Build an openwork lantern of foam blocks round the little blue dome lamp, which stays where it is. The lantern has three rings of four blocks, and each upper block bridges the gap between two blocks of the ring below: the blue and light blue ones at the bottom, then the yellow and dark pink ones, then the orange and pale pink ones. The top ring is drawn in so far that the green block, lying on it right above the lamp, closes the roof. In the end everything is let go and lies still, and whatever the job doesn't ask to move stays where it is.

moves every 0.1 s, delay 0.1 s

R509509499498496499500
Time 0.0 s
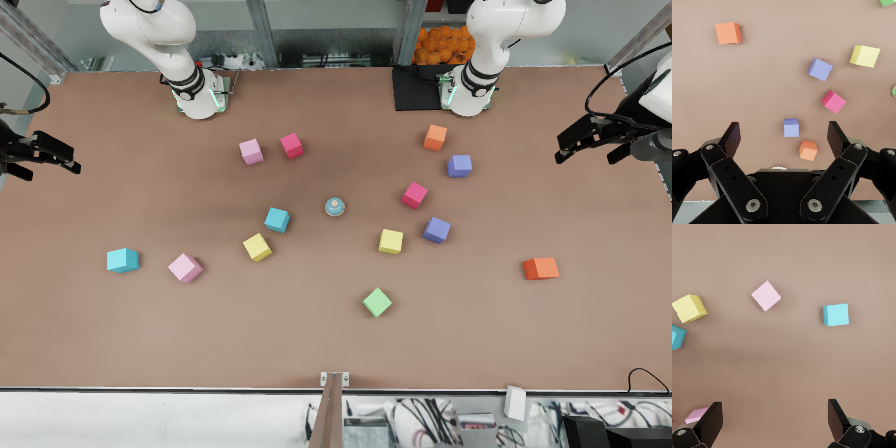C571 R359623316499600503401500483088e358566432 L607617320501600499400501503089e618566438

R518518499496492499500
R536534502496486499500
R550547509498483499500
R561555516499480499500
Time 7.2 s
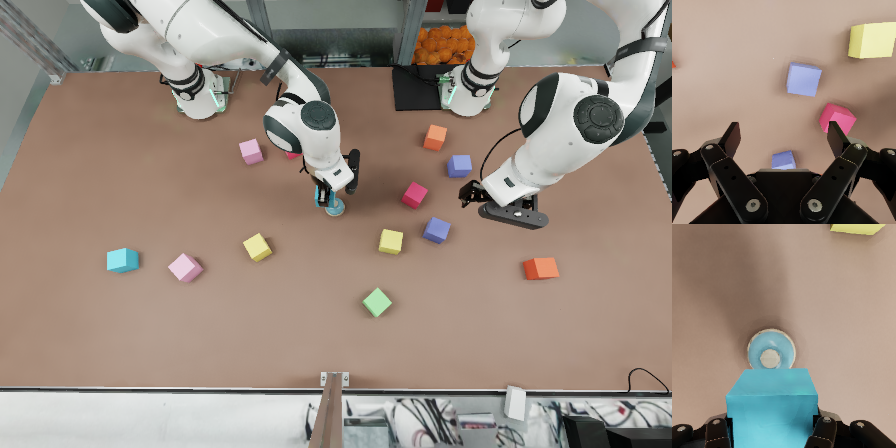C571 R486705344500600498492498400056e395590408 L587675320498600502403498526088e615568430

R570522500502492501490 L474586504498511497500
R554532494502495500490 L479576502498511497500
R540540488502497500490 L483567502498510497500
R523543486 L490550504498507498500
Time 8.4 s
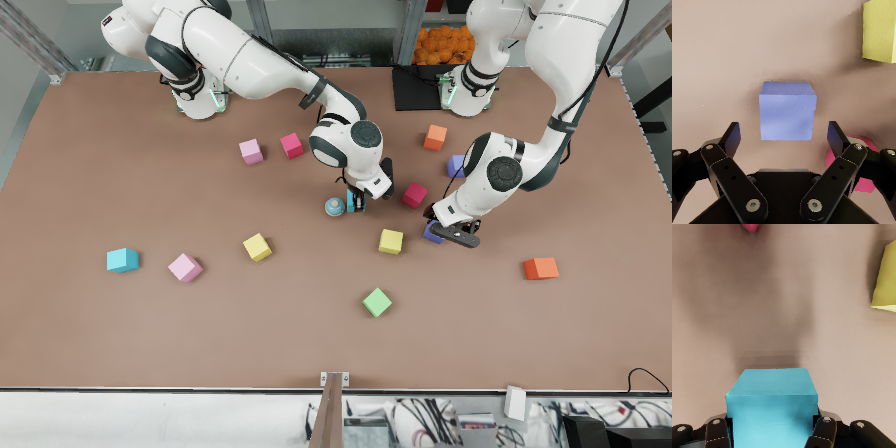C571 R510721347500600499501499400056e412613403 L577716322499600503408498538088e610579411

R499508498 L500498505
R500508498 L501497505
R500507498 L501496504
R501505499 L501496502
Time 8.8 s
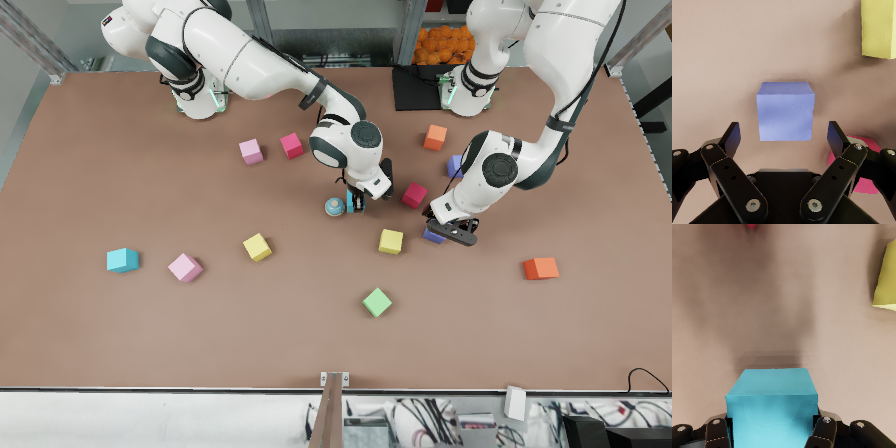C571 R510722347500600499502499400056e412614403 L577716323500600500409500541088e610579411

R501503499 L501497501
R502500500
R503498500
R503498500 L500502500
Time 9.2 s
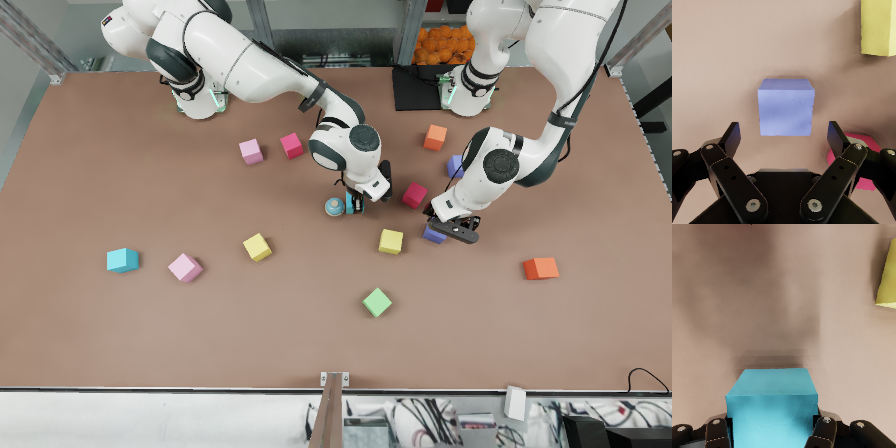C571 R510724347500600500503500400056e412615402 L577715323500600500408500540088e611577413

R502498500 L499502499
L499502499
L499502499
L499502499
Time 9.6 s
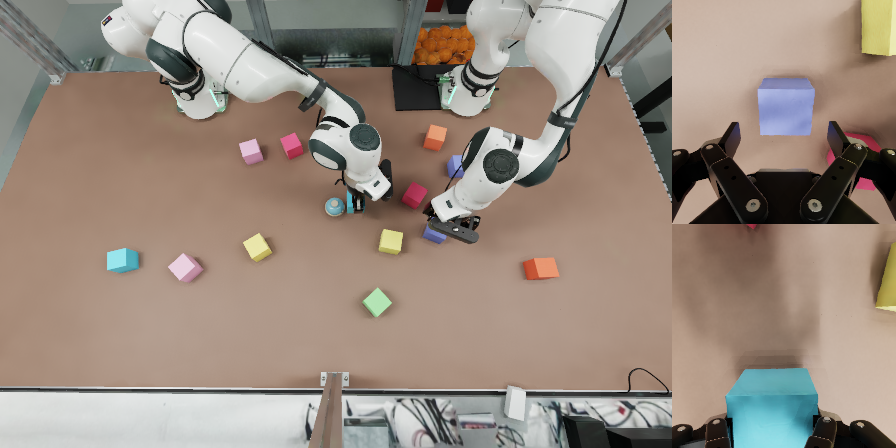C571 R510723347500600500503500400056e411615402 L577715324500600500408500540088e611577413

L499502499
L499502499
L499502499
L500502499
L500502499
L500502499
L500502499
L500502499
R501505500 L498512495
R503510500 L497522492
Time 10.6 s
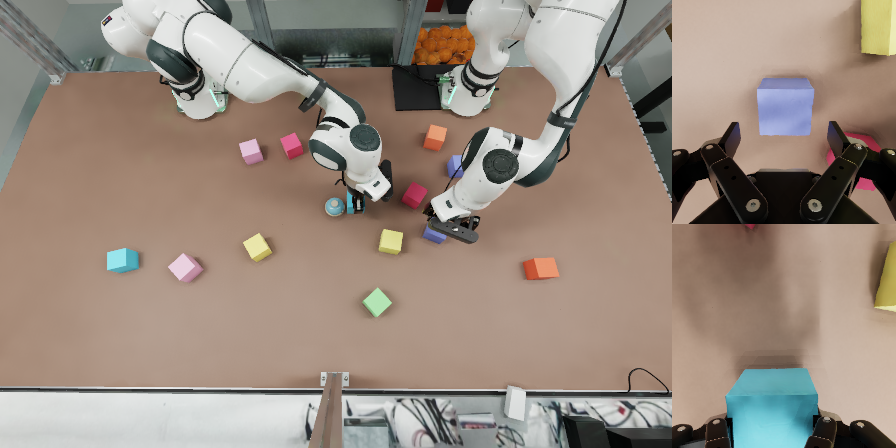C571 R510723347500600500502500400056e412615402 L577715324500600500408500540088e610578412

R502513500 L497530492
R502515501 L497534492
R502510501 L500530496
R503505500 L502523499
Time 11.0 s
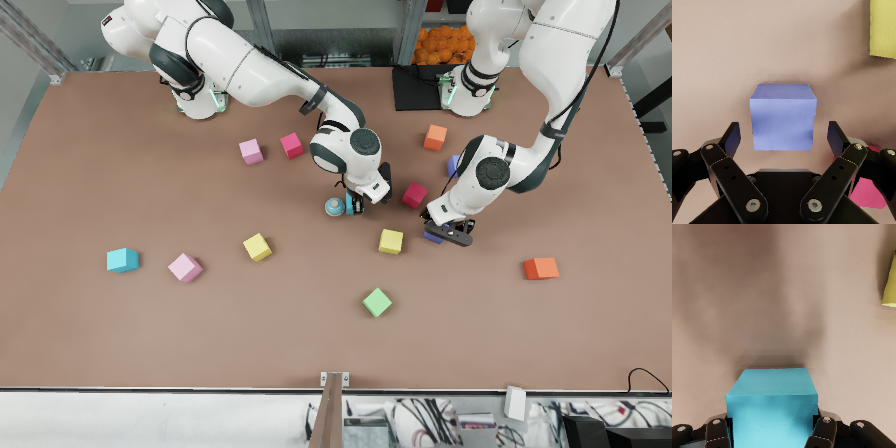C571 R510726347499600501502501400056e412617401 L576722324500600500408500540088e610580409

R504501500 L503512498
R505499499 L502504497
R504499500 L502498496
R504500500 L502497496
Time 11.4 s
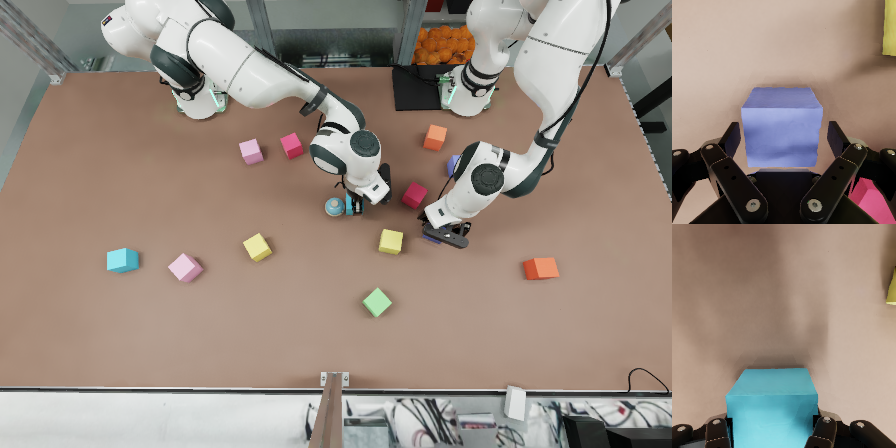C571 R510728347499600501502501400056e412617401 L576728324500600501408500540088e609583405

R504500500 L502497496
R502501500 L502497496
L502497497
L501498498
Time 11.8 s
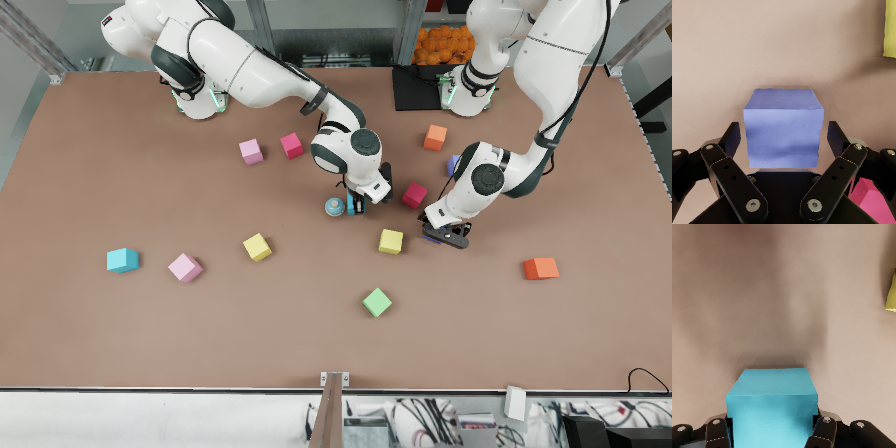C571 R511727347500600501503501400056e412617401 L576728324500600500408500540088e609583405

R498501499500500501533 L501498499500500500460
R498501499500500501533 L500499500500500500460
R499500500500500500533 L500499501500500500460
R499500500500500500526 L500499501500500500460
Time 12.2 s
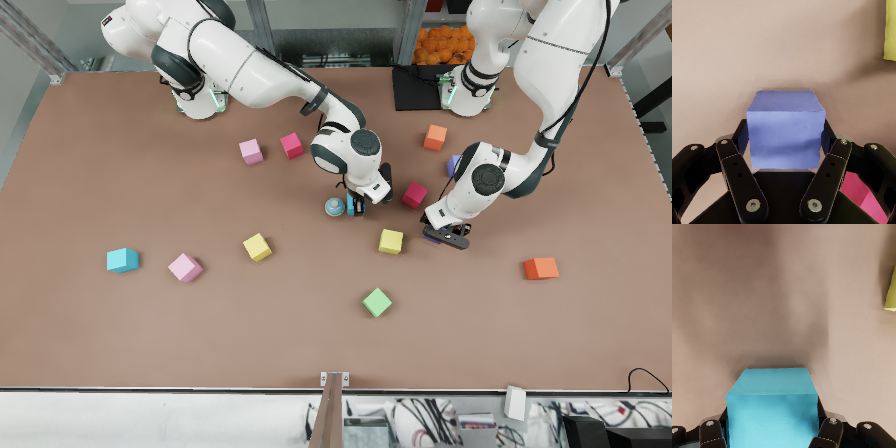C571 R511728347500600500503500400068e413618402 L577728323500600500408500540065e609583405

R500500501500500500514 L500499501500500500460
L500499502500500500460
L500499502500500500460
L501499502
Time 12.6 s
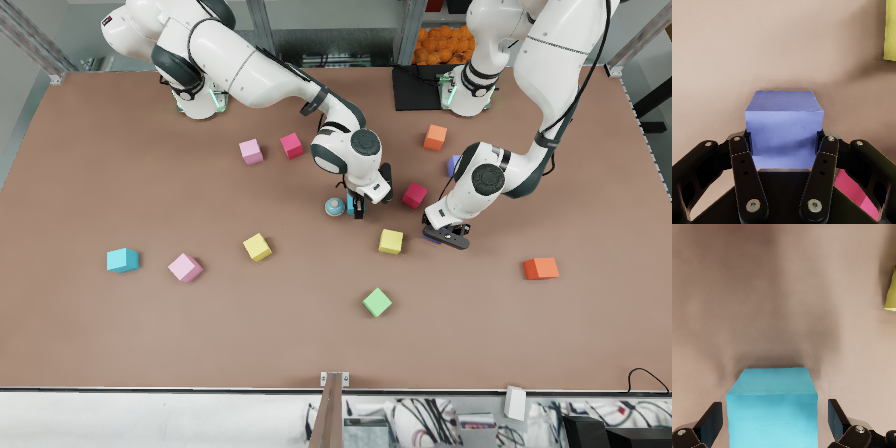C571 R511728347500600500503500400088e413617402 L577728323500600500408500540057e609583406

L501499501
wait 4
R495486503 L500486505
R491473505 L500473508
R484456504 L488456509501498500490
R477443503 L475442510501496500490
R457449496 L453444507501493501490
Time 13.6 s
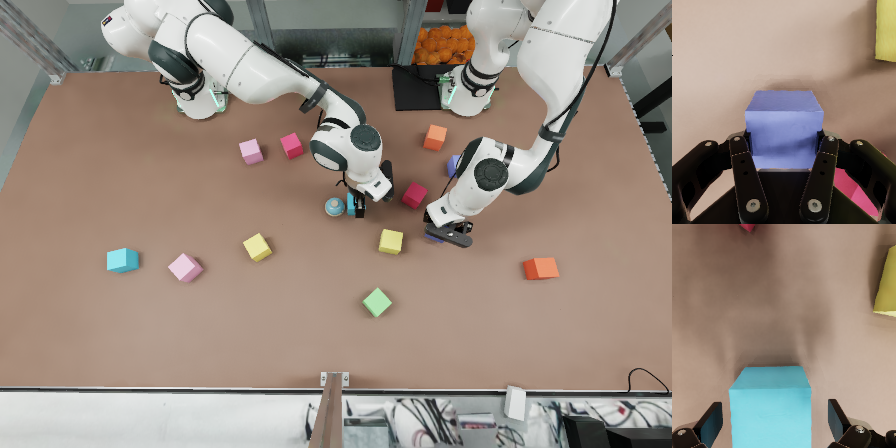C571 R511722346501600498503498400088e411614402 L576721323501600499408501539057e609581409

R439460491503499502500 L436451504502492502490
R418477489504498502500 L425468503502490502490
R405489490505498501500 L420483502503489503490
R400494492505497499500 L419495502503488503490
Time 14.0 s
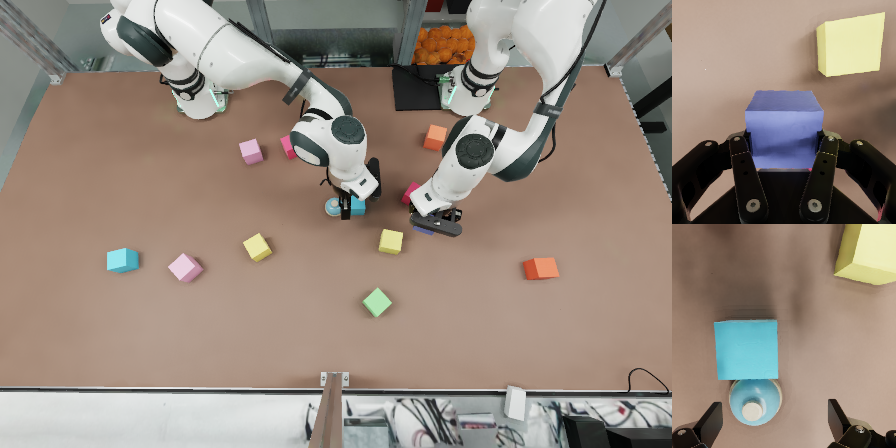C571 R500712340499600496504496400088e404604402 L563706324502600497406503533057e607576416

R399495495504497499500 L419503500504488503490
R400493497503497499500 L419508498504488502490
R402491499503497499500 L418510496504488502490
R404490499503497499500 L417510495504488502490
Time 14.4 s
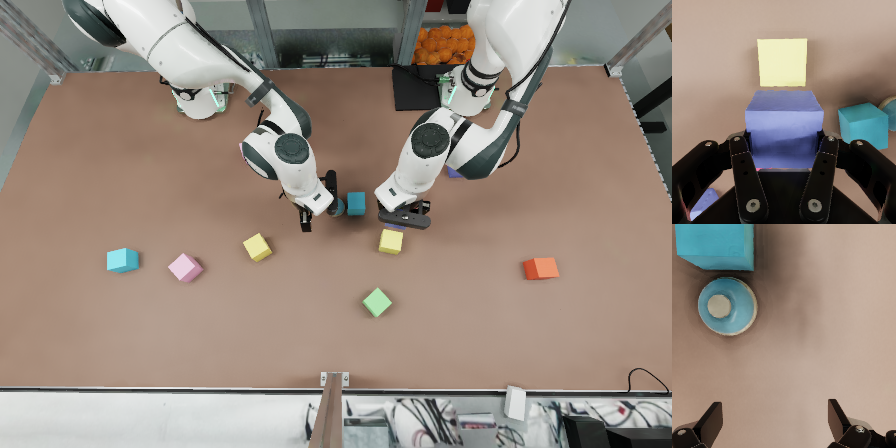C571 R467712330499600498507498400088e388592401 L537702326501600497402502519057e598579414

R406490498502497498500 L417510494504488501490
R407490496502497498500 L418511494503489501490
R408491495502497498500 L418512493503490501490
R408491494502497498500 L426522492502491500490
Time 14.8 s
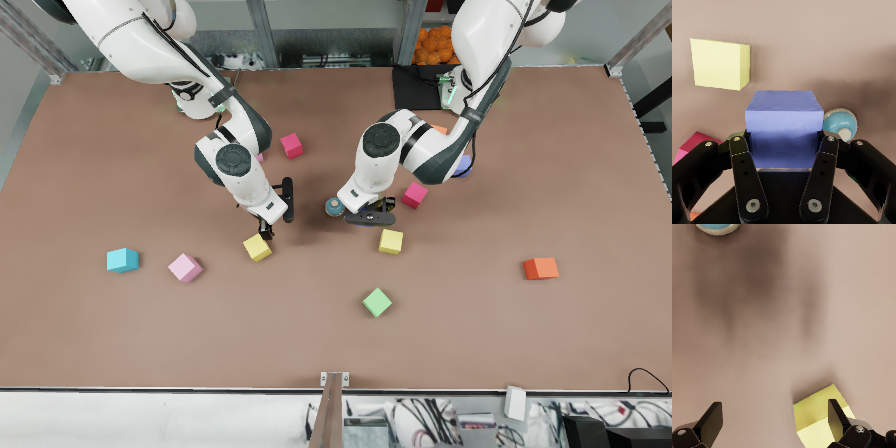C571 R439712323499600499511499401088e376584404 L514702328500600498400500507057e588587410

R409491493501498498500 L433532491502492500490
R410491492501498498500 L450543490502494500490
R411492491501498499500 L464551488502496500490
R412492491501497498500 L479550490502497499490
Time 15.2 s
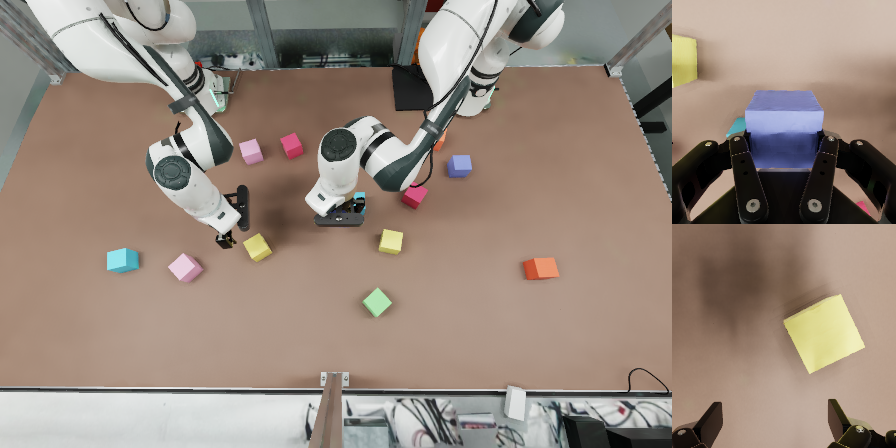C571 R414711317499600499514500401088e367580406 L496706328500600498400500500057e579597406

R414492490501497498500 L488545492
R414492489500497498500 L495536496
R415492488500498498500 L499528501
R416492488500498498500 L500518501
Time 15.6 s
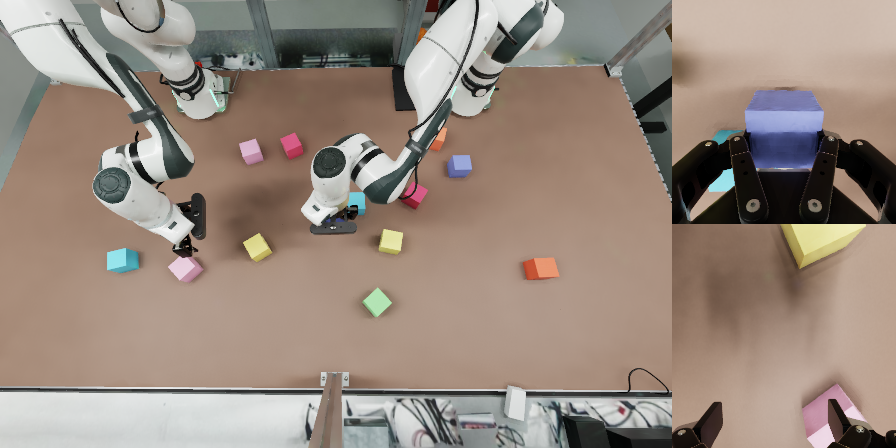C571 R385711311498600500518500402088e358579406 L493719328501600500400501497057e574606403

R417492486501498497500 L500512500
R417492482501498497500 L499509499
R418493479501498497500 L499508499
R420497478502498497500 L499508499
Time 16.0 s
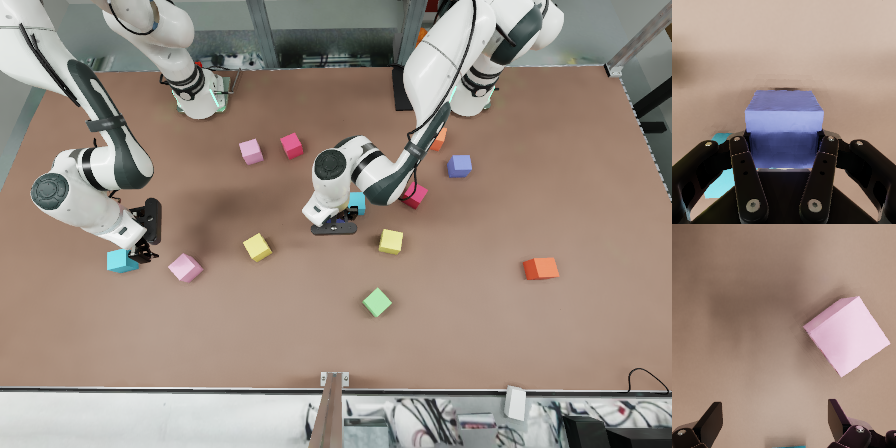C571 R353709305497600499522499402088e349580406 L493721328501600500400501497057e574607402

R423501477502498496500 L499508499
R435509478502498496500 L499507499
R445515479502499495500 L499506499
R466520484502499495500 L499505499
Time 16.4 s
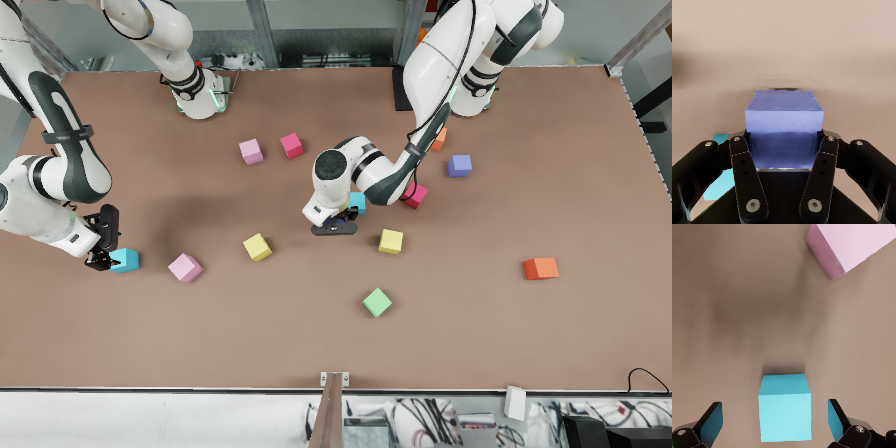C571 R328709299496600498524499403088e342583403 L493722328501600500400501497057e574607402

R481522488502500496500 L499503499
R494516492502500496500 L499501499
R501508495502500496500 L499499499
R502501496501500497500 L499498498
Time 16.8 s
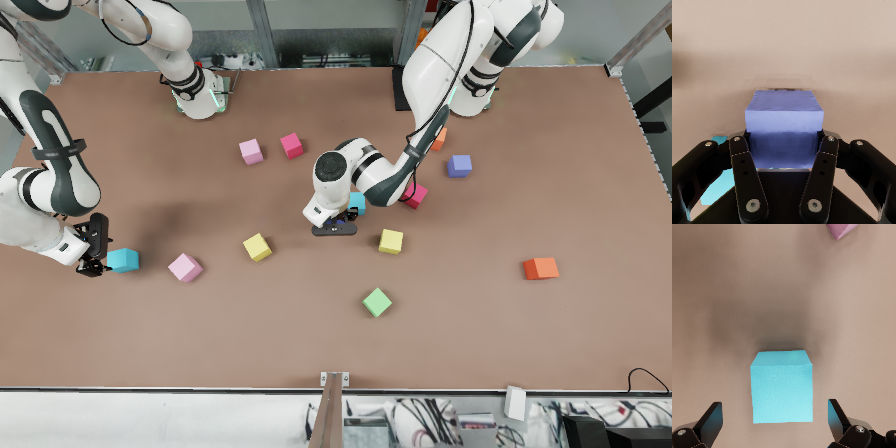C571 R320715296498600499525500403088e337588399 L493724328501600500400501497057e574608402

R502498497 L499498498
R503497498 L499499499
R503498499
R503499499501500497500
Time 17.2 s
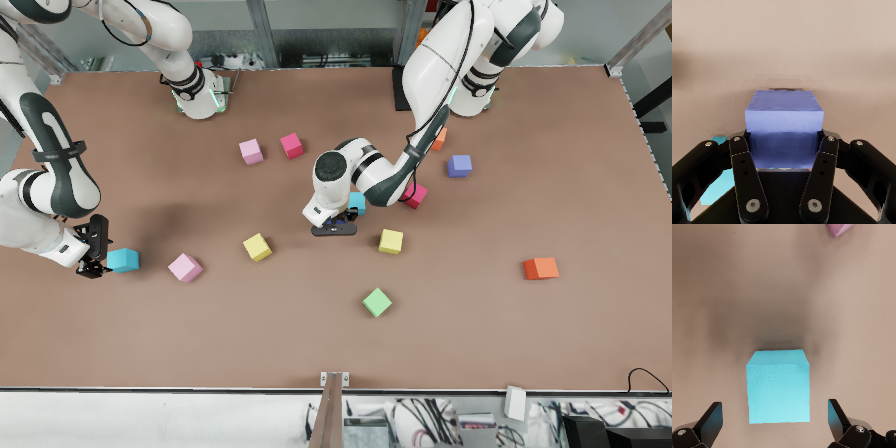C571 R320715296498600499525500403088e337589398 L493723328500600500400500497057e574608402

R503499499
R502500499
hold
hold
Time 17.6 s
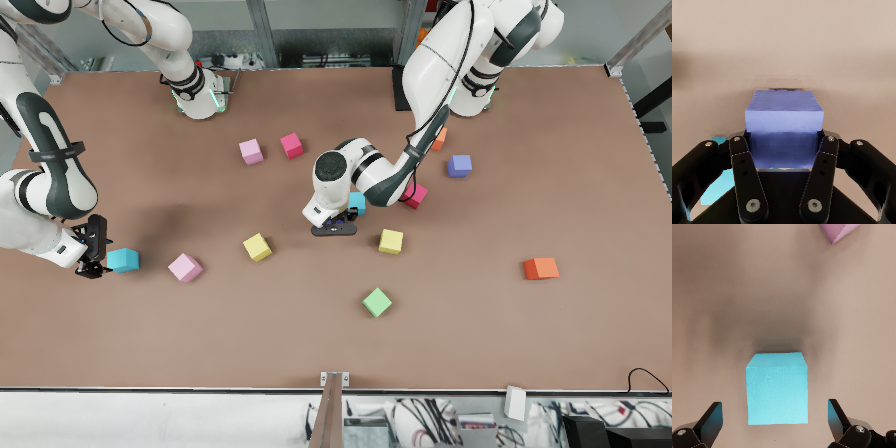C571 R321715295500600500525500403088e337589398 L493723328500600500400500497057e574608402

hold
hold
hold
hold
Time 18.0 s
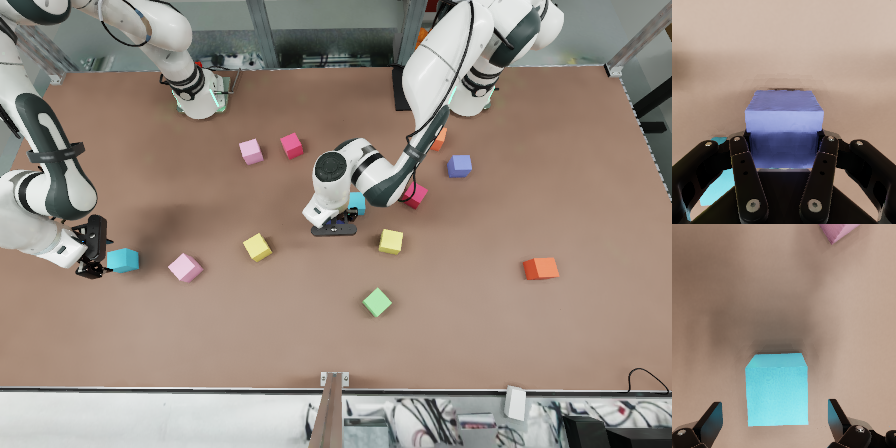C571 R321715295500600500525500403088e337589398 L493723328500600500400500497057e574608402

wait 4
R499510497 L498504501
R498521493 L496508501
R498530493 L497512501
R498536493 L498514502
R498532497 L498510502
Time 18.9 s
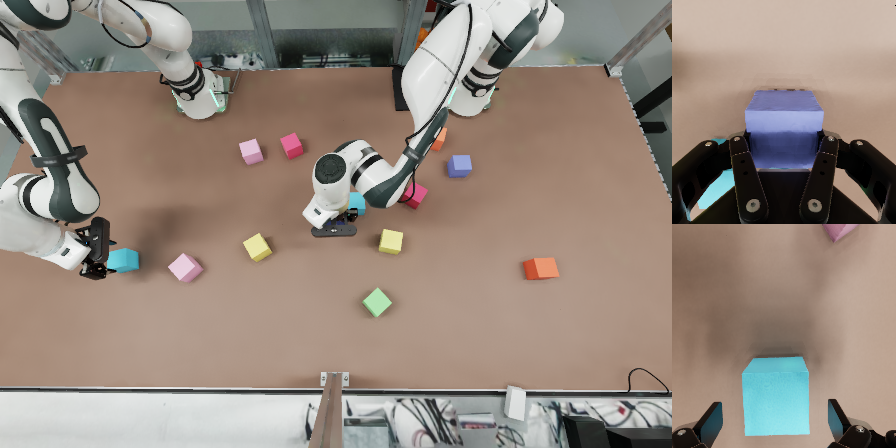C571 R321720295502600501525501403088e336592396 L493725328501600501400501497057e573609401

R498526501 L497506501
R497514502499499503500 L496501499
R496506501499499503500 L495500499
R495501500499499504500 L495500499
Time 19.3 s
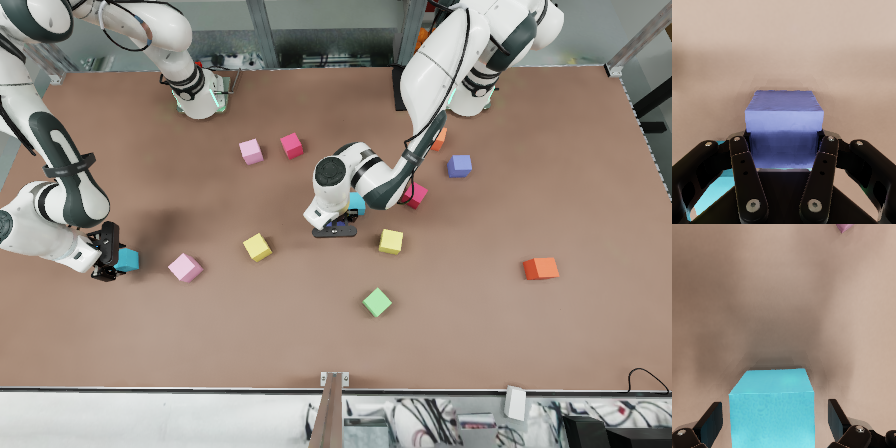C571 R322727296503600501524501403088e334596393 L493727329502600501400502497057e573610401

R495499500498499504500 L496500500
R495499500498499504500 L498501500
R495500500499499504500
R496500502500499503500
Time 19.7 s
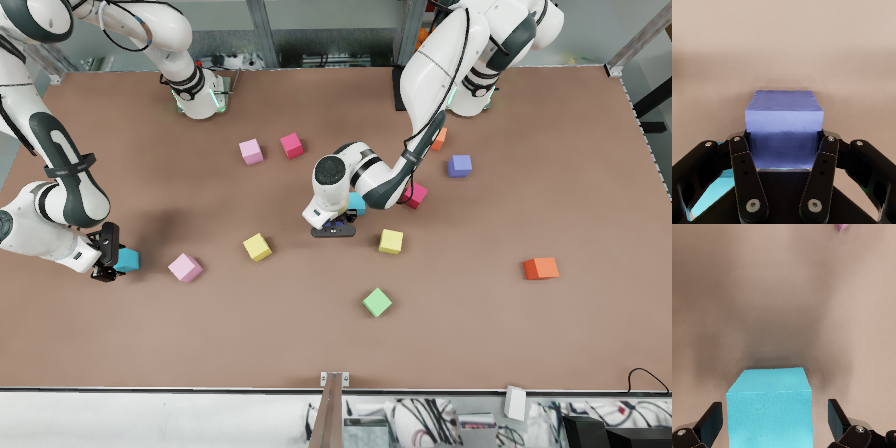C571 R322727295503600501524500403088e334596393 L492727328500600500400500497057e573610401

R498500503500499503500
R499500503500500502460 L501500501500500500532
R500500503500500501460 L501500501500500500532
R500499503500501501460 L501499501500500500532
